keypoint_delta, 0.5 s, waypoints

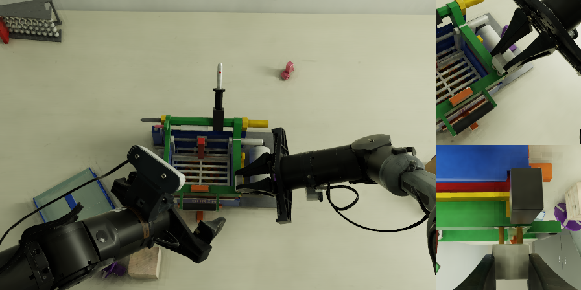R 74 732 267, -86 51 1, -1 0 -100, 23. L -16 623 189, 56 69 46, 75 -20 -62, 99. Camera 849, 3 91 42, 100 -4 0

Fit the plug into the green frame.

R500514499500501478500500523 L500500500503499497497501503
